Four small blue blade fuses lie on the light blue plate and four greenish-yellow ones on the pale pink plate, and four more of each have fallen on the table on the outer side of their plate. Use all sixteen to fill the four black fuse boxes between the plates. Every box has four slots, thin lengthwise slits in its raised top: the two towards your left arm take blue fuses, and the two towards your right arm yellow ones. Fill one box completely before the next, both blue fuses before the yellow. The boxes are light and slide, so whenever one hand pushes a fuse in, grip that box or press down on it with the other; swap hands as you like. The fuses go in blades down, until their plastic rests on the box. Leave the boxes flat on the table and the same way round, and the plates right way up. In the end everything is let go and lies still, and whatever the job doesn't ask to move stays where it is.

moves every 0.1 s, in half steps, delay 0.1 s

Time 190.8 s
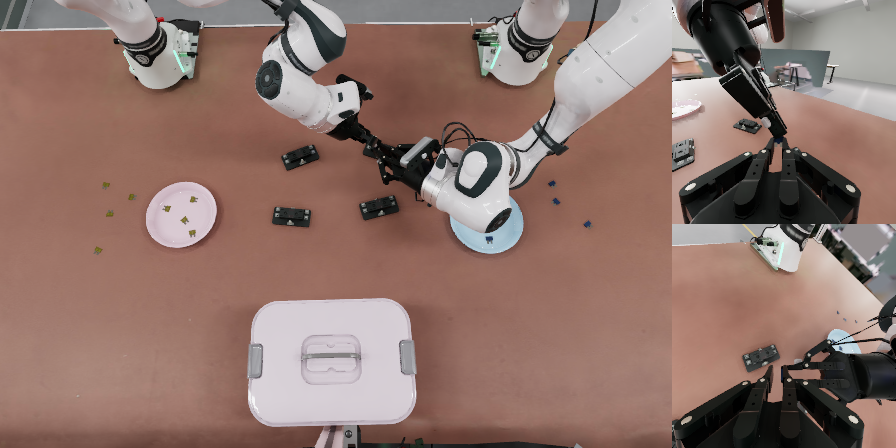C570 R522731388560579512562464431019e403612428 L523734386438536570574497567016e631627398

R509502494
R503502497
hold
hold
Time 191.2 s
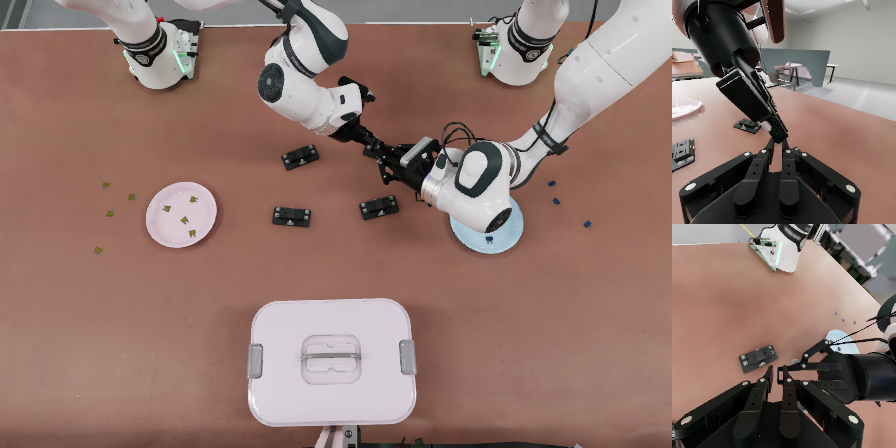C570 R524731387561579512562463431019e403613427 L523734386438537569574497567016e631627399

hold
hold
R500500500500500500482
R498500502500500500482
R498500502500500500482
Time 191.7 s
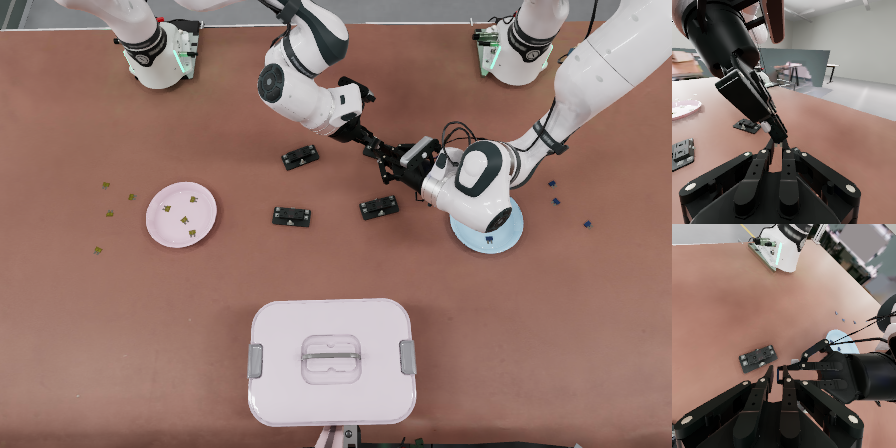C570 R524731387561578512562463431011e403613427 L523734387438537569574497567016e631627399

R500498500
hold
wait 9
L500500500500500500514
L500500500500500500513
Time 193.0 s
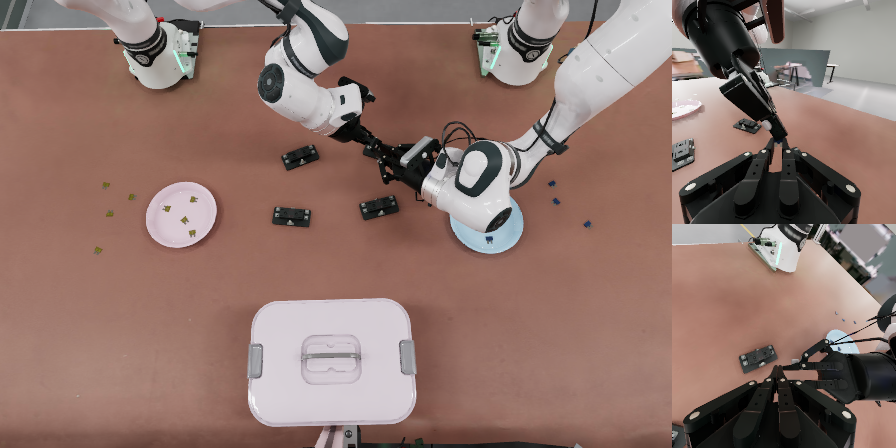C570 R524731387561579513562463431003e403613427 L523734386438537569574497567016e631627399

L500500500500500500513
L500500500500500500506
hold
R497502503
